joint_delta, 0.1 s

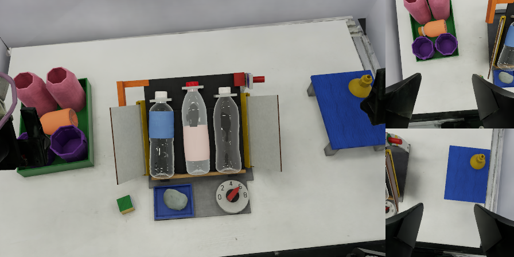R joints -16 70 85 -57 -17 -13, 303 -353 311, 76 7 -64, 9 -100 0, 86. L joints 15 68 84 -57 15 13, 296 349 308, 76 -6 -64, -8 -100 -1, 87. Camera 5 46 888, 43 -3 -90, -10 -99 -2

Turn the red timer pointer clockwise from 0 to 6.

done
